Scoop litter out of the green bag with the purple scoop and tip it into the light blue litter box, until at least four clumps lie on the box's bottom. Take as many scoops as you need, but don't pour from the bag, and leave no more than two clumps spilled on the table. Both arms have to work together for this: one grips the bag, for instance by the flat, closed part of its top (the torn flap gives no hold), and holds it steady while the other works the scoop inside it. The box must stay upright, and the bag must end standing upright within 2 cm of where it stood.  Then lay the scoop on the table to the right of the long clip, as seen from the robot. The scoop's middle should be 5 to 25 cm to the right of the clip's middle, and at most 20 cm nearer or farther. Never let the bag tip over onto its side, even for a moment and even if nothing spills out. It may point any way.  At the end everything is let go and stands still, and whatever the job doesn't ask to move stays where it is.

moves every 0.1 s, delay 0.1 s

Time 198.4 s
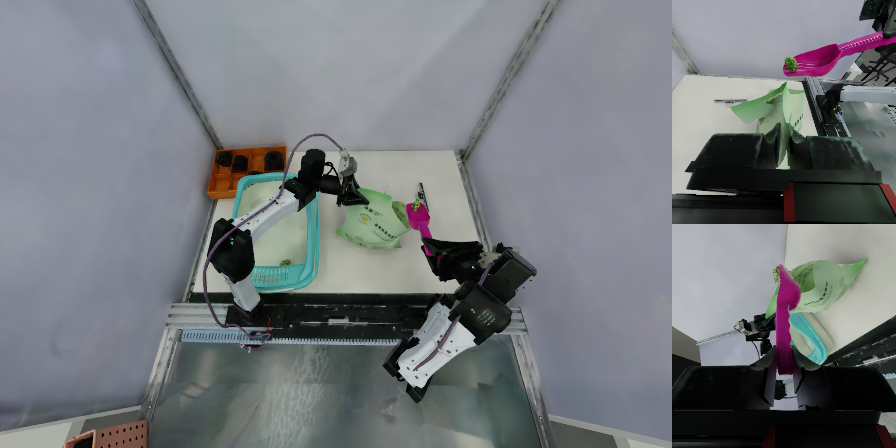C561 R551652317480547586512588455020 L520675366597518484487485402010

R501502500 L497505507502497501491
R501503500 L497505507502497501491
R501503500 L497505507502497501491
R501503500 L497505507502497501491
R501503500 L497505507502497501491
R500503500 L497505507502497501491
R501503500 L497505507502497501491
R498504497500498500490 L497505507502497501491
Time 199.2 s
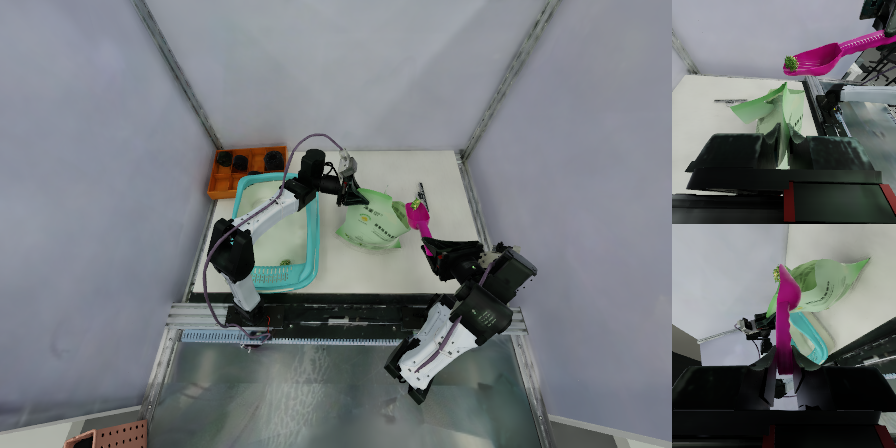C561 R551652317479546586512589455020 L520675366597518484487485402010

R494505494501494499490 L497505507502497501491
R488506488504486498490 L497505507502497501491
R486505485508480498490 L497505507502497501491
R485505487509475500490 L497505507502497501491
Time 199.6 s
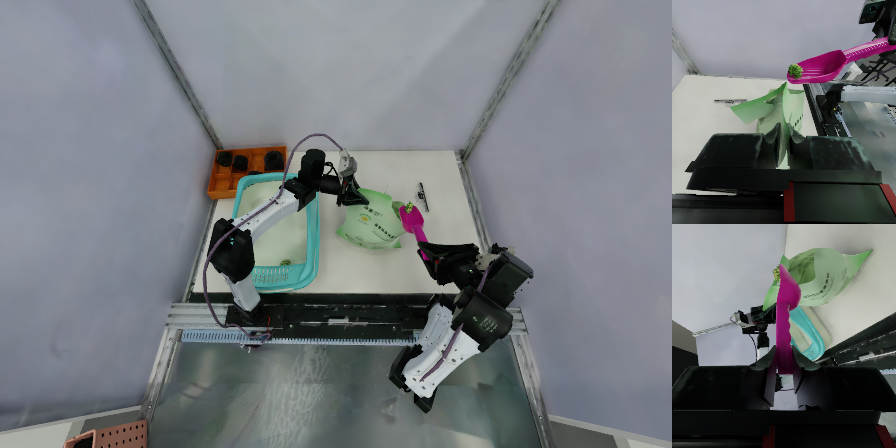C561 R547654314470545584516589458020 L520675366597518484487485402010

R487504492510474502490 L497505507502497501491
R488503504508476504490 L497505507502497501491
R485504512507477505490 L497505507502497501491
R477505521506478504490 L497505507502497501491
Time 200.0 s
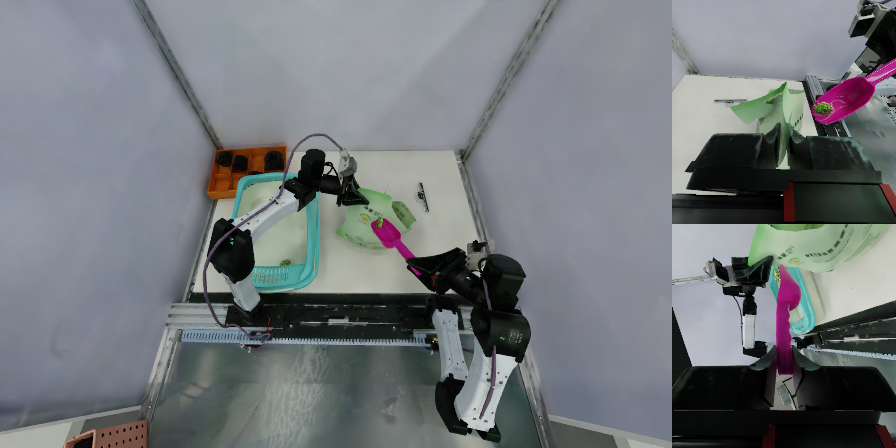C561 R541659307440541569527591469020 L520675366597518484487485402010

R469506525507477502490 L497505507502497501491
R453507525509475500490 L497505507502497501491
R448507537510484500490 L497505507502497501491
R440510545510492498490 L497505507502497501491
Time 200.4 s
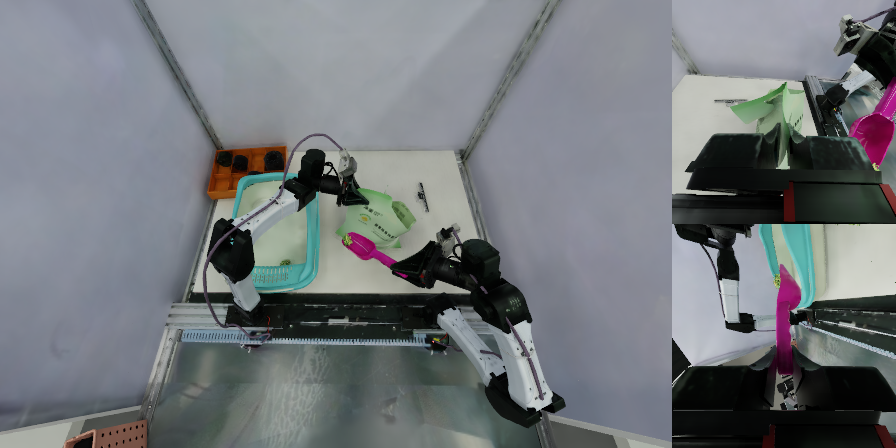C561 R531666307419541543536591481020 L520675366597518484487485402010

R433511541509494497490 L497505507502497501491
R430510538509499497490 L497505507502497501491
R429510535509503498490 L497505507502497501491
R430512532510506498490 L497505507502497501491
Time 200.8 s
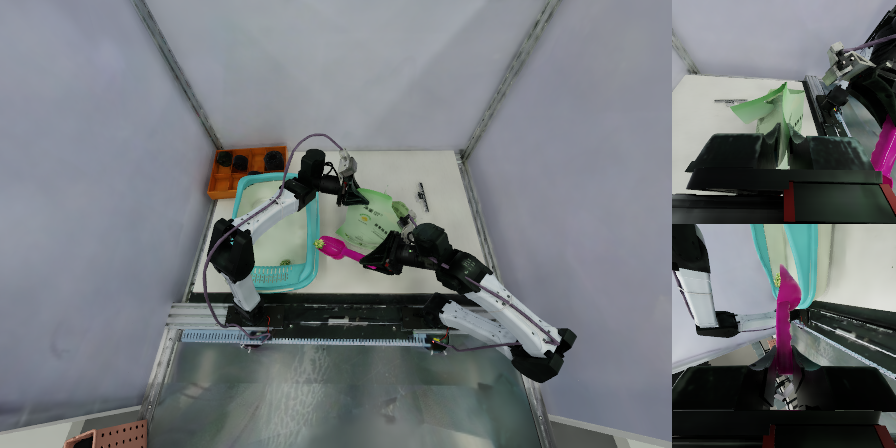C561 R512675315418548530547587488020 L520675366597518484487485402010

R430513530511507498490 L497505507502497501491
R432515529517507495490 L497505507502497501491
R434512528523506494490 L497505507502497501491
R436509528534500490490 L497505507502497501491
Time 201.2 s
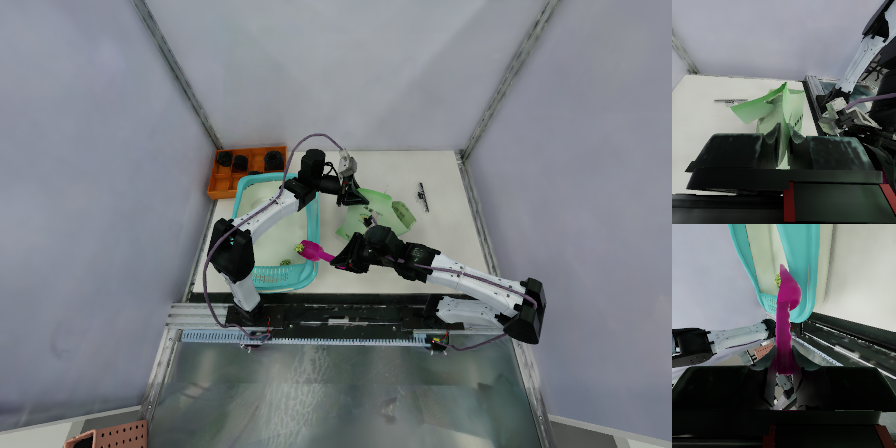C561 R491688319424558530559581493020 L520675366597518484487485402010

R442515530543496484490 L497505507502497501491
R456517533550491479490 L497505507502497501491
R467516536555486476490 L497505507502497501491
R486506533558481474490 L497505507502497501491
